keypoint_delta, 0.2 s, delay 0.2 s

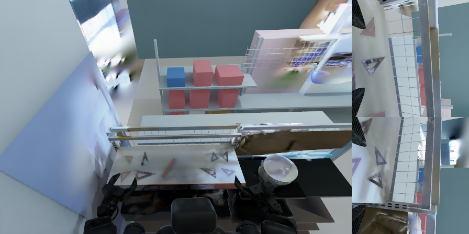R 363 919 426, -27 27 92, 96 0 28, 95. L -311 924 427, 23 26 94, 97 2 -25, 95. Camera 1037, -2 72 70, 100 3 0

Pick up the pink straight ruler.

L505489539462524499550525483
